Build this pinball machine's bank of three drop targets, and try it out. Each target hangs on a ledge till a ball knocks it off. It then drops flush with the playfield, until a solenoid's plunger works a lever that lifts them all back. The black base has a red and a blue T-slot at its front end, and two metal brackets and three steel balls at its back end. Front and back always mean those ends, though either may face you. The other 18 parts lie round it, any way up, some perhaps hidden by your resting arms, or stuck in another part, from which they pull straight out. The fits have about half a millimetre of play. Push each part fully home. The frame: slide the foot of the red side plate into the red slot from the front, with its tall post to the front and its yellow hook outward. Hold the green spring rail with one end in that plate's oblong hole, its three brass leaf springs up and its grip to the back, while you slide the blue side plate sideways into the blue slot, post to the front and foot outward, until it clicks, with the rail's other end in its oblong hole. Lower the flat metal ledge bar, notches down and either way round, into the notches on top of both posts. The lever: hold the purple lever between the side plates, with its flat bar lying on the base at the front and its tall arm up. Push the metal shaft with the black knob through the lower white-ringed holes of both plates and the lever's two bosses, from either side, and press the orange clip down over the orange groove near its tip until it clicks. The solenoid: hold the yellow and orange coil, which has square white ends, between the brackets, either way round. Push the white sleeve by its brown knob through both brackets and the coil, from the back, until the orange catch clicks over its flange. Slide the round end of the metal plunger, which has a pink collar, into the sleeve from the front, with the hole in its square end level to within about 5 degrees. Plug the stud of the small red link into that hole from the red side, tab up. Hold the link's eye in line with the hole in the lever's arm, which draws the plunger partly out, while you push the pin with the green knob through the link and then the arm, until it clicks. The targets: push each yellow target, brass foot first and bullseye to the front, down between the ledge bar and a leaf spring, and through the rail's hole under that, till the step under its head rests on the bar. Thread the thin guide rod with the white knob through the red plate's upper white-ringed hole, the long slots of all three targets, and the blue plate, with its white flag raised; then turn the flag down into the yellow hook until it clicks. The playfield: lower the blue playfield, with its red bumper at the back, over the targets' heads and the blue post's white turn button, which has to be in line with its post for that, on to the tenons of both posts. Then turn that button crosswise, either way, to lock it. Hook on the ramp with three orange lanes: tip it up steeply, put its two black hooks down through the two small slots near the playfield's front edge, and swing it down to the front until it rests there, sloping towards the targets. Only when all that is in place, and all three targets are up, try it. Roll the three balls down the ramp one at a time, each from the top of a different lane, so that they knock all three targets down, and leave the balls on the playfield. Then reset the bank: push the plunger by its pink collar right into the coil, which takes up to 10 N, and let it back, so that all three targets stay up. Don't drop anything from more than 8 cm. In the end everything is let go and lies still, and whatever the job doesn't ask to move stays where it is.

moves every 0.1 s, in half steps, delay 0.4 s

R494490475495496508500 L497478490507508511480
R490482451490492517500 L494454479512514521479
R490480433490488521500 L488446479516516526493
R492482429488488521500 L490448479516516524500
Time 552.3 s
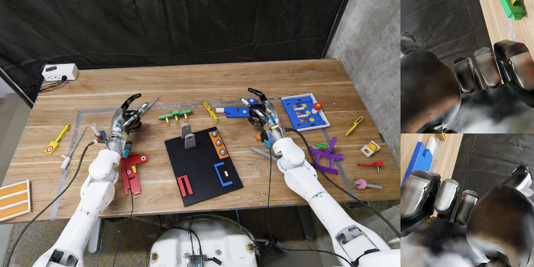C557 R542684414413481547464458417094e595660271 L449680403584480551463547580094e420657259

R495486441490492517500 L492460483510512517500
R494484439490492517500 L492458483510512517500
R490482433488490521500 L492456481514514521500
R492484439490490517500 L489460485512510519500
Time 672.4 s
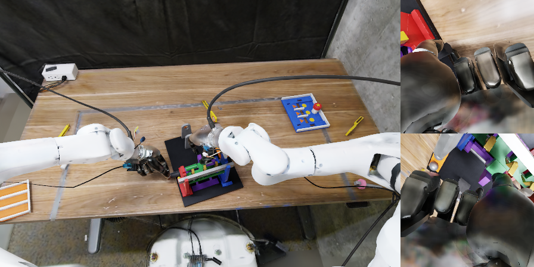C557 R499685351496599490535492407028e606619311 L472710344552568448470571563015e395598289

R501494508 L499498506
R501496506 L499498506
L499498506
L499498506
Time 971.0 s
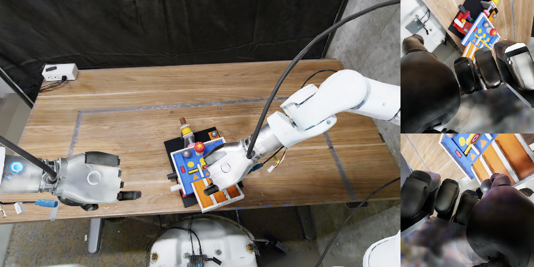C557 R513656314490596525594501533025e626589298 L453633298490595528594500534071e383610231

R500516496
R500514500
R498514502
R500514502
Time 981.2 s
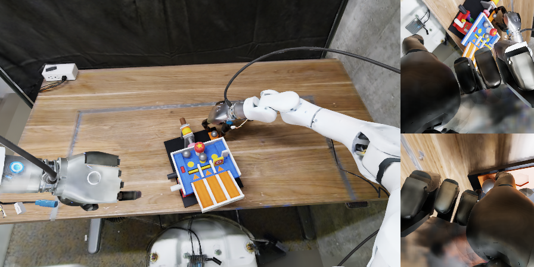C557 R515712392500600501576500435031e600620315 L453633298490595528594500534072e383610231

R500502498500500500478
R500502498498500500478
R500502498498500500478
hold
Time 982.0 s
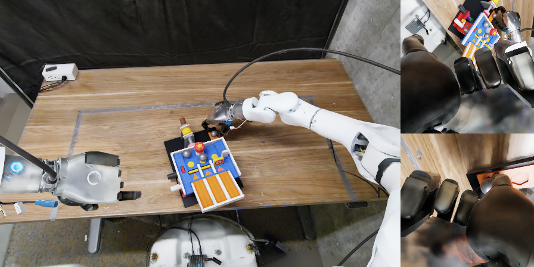C557 R514712392500600500576500435025e600620315 L453633298490595528594500534072e383610231

R500450498
R501418490504494500490
R504398480508488501490
R507392465508484501490
R510392459506482501490
R510392457506480501490
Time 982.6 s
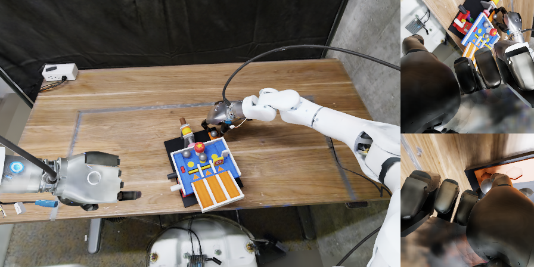C557 R514705390501600500577499436025e603617314 L453633298490595528594500534072e383610231

R510390457508480501490
R510392453508480501490
R511394451508478501490
R511398447510476499490
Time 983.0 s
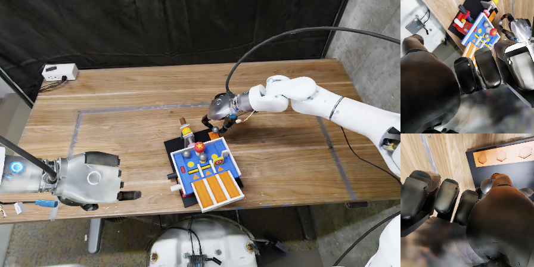C557 R515686380501600503585501447025e612608311 L453633298490595528594500534072e383610231

R511400445510476499490
R512406437510474499490e526472474
R512412431510472499490e525474472
R510434433510474501490
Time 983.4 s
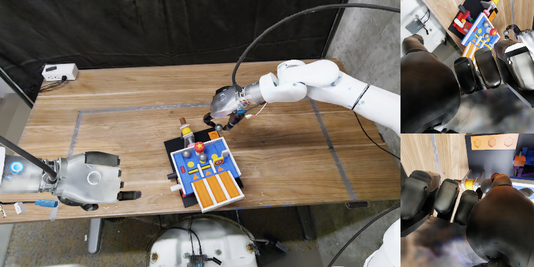C557 R517664367501600508593502464025e619599306 L453633298490595528594500534072e383610231

R512454437510476501490
R511464443508478499490
R511476441508476499490
R510486435508474499490
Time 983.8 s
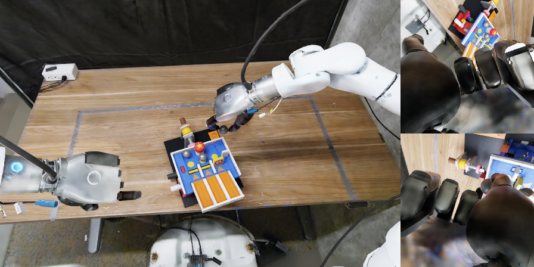C557 R518650352499599514599504483025e623594302 L453633298490595528594500534072e383610231

R511496443506478499490
R509508445506478499490
R511520441508476499490
R510524439506476499490e512516479
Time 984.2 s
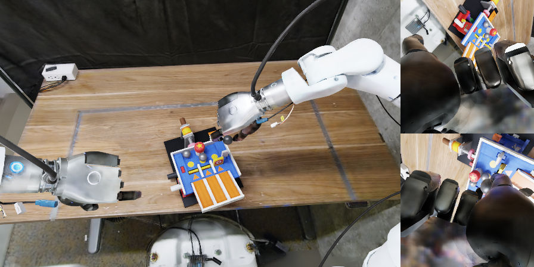C557 R520647341497598518600503499025e626592298 L453633298490595528594500534072e383610231

R511528441506478499490e510520479
R509536441506478499490
R509538443504480498490
R505522464502488500490
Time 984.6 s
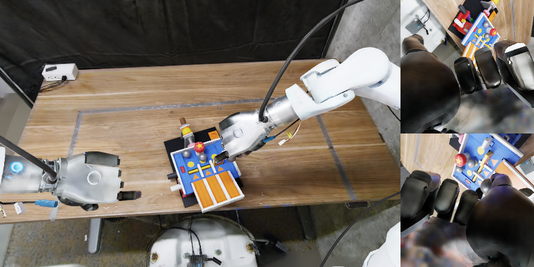C557 R521650329494597522599502516025e628593295 L453633298490595528594500534072e383610231

R506522478502494500490
R505528484504494498490
R504530482502494498490
R501522486
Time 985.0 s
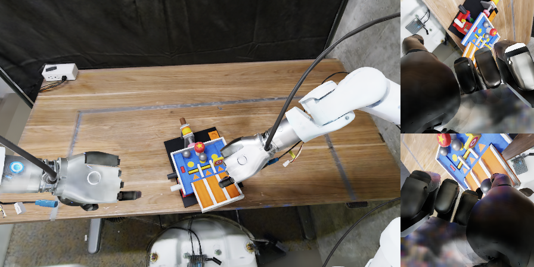C557 R522656318491597524596501529025e630595292 L453633298490595528594500534072e383610231

R503512494500498500490
R502510498
R502512500
R502514500
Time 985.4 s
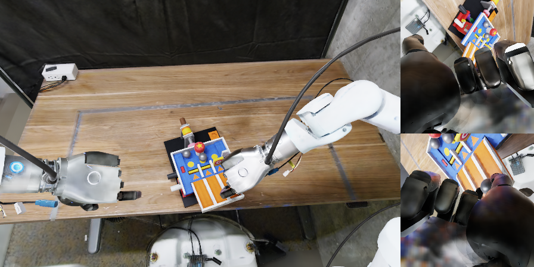C557 R523662315491596525594500533025e630597290 L453633298490595528594500534072e383610231

R500514500
R502514500e498518496
R500514500e498518496
R500508500
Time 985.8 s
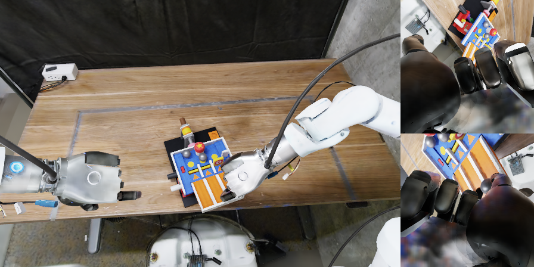C557 R523665315491596526594500534025e630599290 L453633298490595528594500534072e383610231

hold
hold
hold
hold
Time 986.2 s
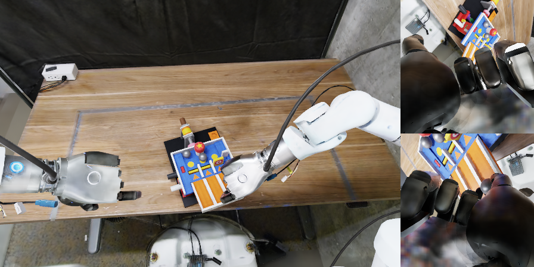C557 R523667315491596525594500533025e630600289 L453633298490595528594500534072e383610231

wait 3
R500500500500500500514
R500502500500500500508
R500502500500500500516
R500502500500500500512
R500502502500500500506
hold
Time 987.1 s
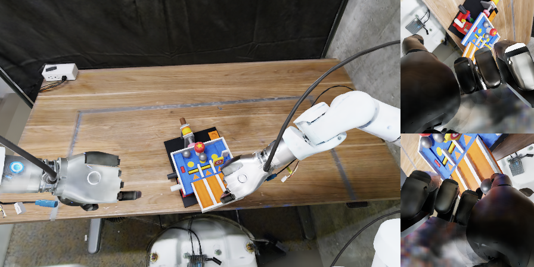C557 R523667315491596525594500534028e630600289 L453633298490595528594500534072e383610231

hold
hold
R500496500500500500505
R500490504500500500505
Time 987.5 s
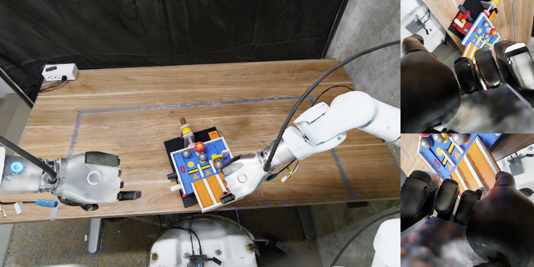C557 R523667316491596526594500533038e630600289 L453633298490595528594500534072e383610231

R500492504
R500496504
hold
hold
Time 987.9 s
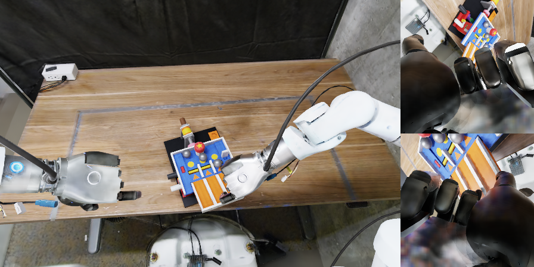C557 R523666316491596525594500533042e630600290 L453633298490595528594500534072e383610231

hold
hold
hold
R500470498 L504508518500500500481
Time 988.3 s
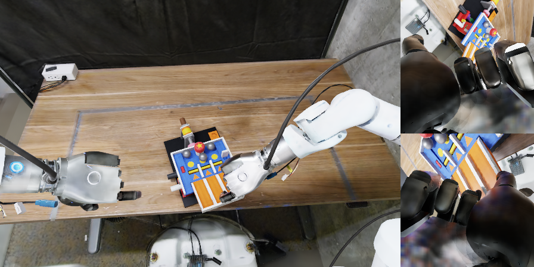C557 R523666316491596525594500533042e630600290 L453633298490595528594500534072e383610231

R501440494 L511514537498500500481
R502436498 L511514537496500500494
R504466504 L514518545496500498500
R504492504 L517524558e499490552
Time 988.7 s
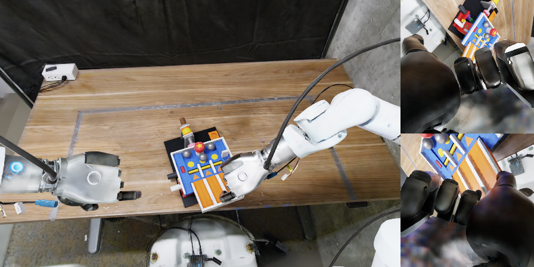C557 R523662315491597524594501533042e630599290 L453634301490595528594500534058e382609233

L517524560494500497500e499490558
L520524562494502497500
L520526566496500498500
L518526564494500497500e508512571
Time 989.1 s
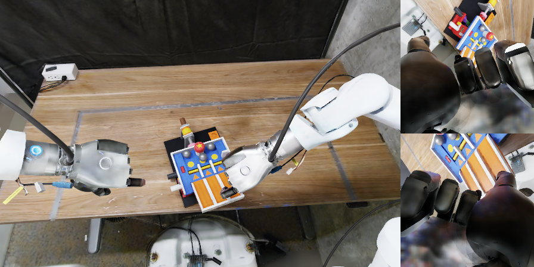C557 R523656315491596525594500533042e630596290 L456638311491596526594500534054e382606242

L510516539e509532553
L520516542
L523522554498502498500
L524528564494502495500
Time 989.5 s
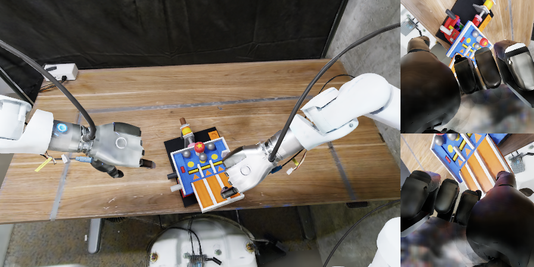C557 R523656315491596525594500533042e630596290 L459643322492597523594500535054e382605252

Re498512500 L518516540
Re498512502 L518518540
L521526552496500498500
L527532561494500495500
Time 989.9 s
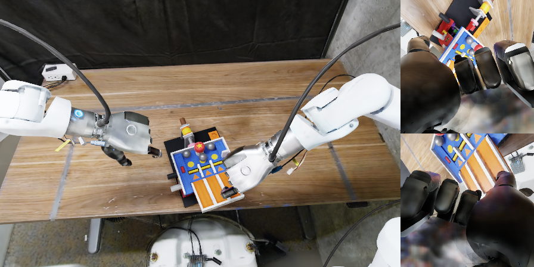C557 R523656315491596526594500533042e630596290 L462648333494598521594499534054e386612263

L519518538
L521520536496502498500
L526530549496502498500
L531538555494500497500
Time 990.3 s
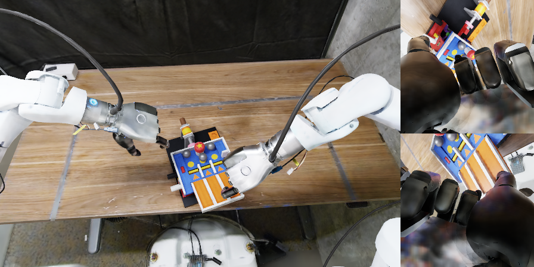C557 R523656315491596526594500533042e630597290 L466653343495598519594498534054e392618275

L523520534e523498534
L525522532494500495500e523494532
L528532543494500497500
L536542545492502497500
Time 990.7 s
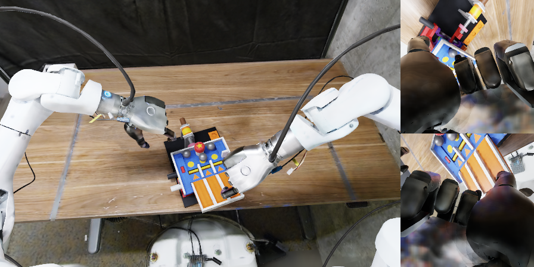C557 R523656315491596525594500533042e630597290 L470659351496599516594498534054e398621283

L530522527494502495500
L530526525494500495500
L535540531494500495500e535498531
L547546532493502493500e543494538
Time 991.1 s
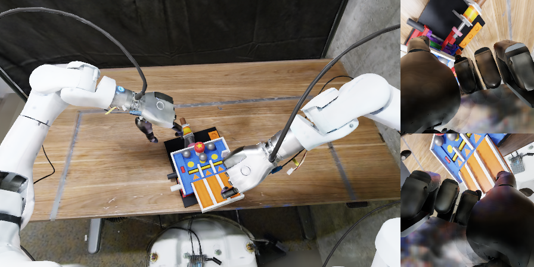C557 R523656315491596525594500533042e630598290 L475665359498599513594498534054e405622290

L528524521
Re498512502 L533526513494502495500
Re498512502 L537536517494500495500
L541536514492500495500
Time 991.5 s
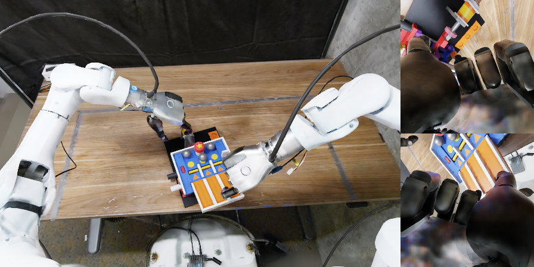C557 R523656315491596525594500533042e630598290 L481673365500600509594497534054e413623296

L533526513494500495500e518480522
L519514508e501476514
L502522504
L502526502
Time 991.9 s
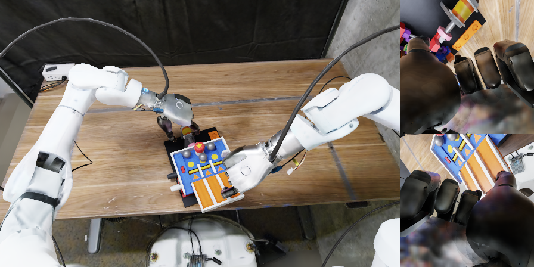C557 R523656315491596525594500533042e630599290 L489680369504600505594495534054e419622301

L506522501
L510516499e497484508
L506516501e493478507
L496522500
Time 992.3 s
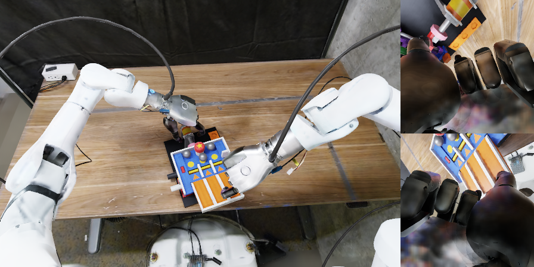C557 R523656315491596526594500533042e630599290 L490684370503600504594495534054e420620303

L498520500498502502500
L504516500
L506506501
Le494484503
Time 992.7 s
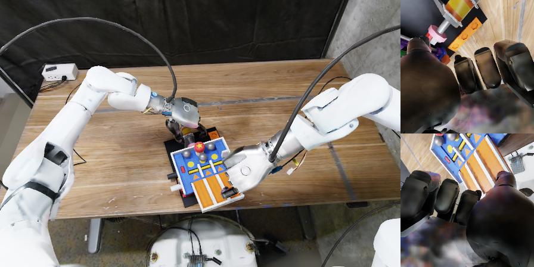C557 R523656315491596525594500533042e630599290 L491687370504600504594495534054e420619304

Le492484503
L492504499
L496504500
L500500500
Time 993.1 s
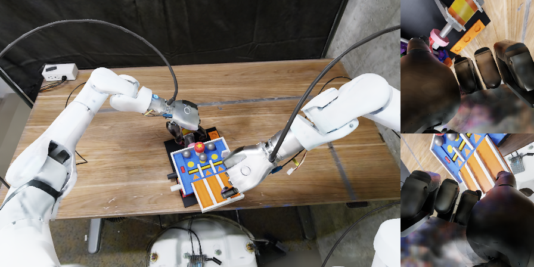C557 R523656315491596525594500533042e630599290 L492689370505600503594494533054e421618305

hold
hold
hold
hold
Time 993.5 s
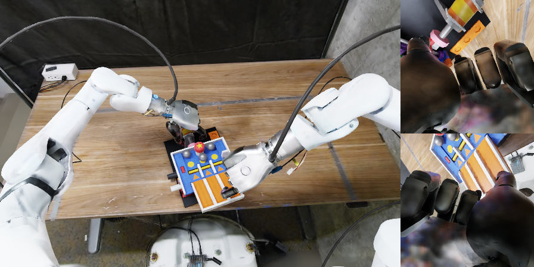C557 R523656315491596526594500533042e630599290 L491689370504600503594495533054e420617305

hold
hold
L500518500
L500532500
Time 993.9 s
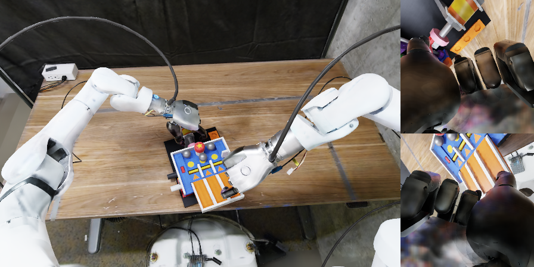C557 R523656315491596526594500533042e630599290 L491689370504600503594495533054e420617305

L500532496
L504526496
L504522498e500494502
L502522498e498492504
L494516499
L494514499
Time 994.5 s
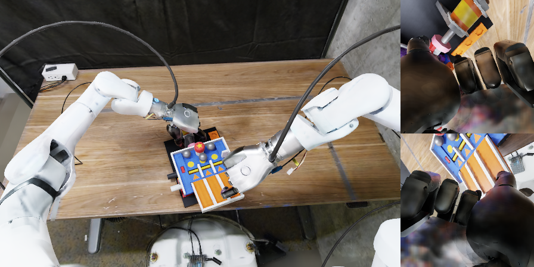C557 R523656315491596526594500533042e630599290 L491694370504600503594495533054e421617305

L500514500
L502516500
L504512496500500500488
L505508494500500500488e494494499
